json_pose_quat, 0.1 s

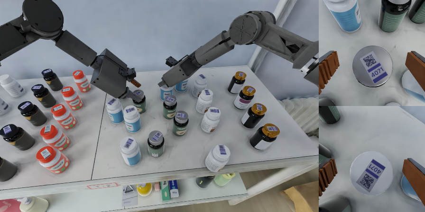R 628 -26 100, 40 50 -76, 78 -62 0, 66. L 567 79 95, 7 -64 -77, -99 -11 0, 66. Base. Head 0 49. Camera 185 1 453, 66 0 -75, 1 -100 0
{"right": {"position": [0.628, -0.026, 0.100], "rotation": [0.150, -0.846, -0.407, -0.309], "gripper": 0.066}, "left": {"position": [0.567, 0.079, 0.095], "rotation": [0.227, 0.700, -0.626, 0.256], "gripper": 0.066}, "base": [0.000, 0.000, 0.000], "head": [0.000, 0.852]}

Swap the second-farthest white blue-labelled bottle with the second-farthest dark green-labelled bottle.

{"right": {"position": [0.629, -0.025, 0.089]}, "left": {"position": [0.567, 0.079, 0.084], "rotation": [0.227, 0.699, -0.627, 0.257]}, "head": [0.000, 0.850]}
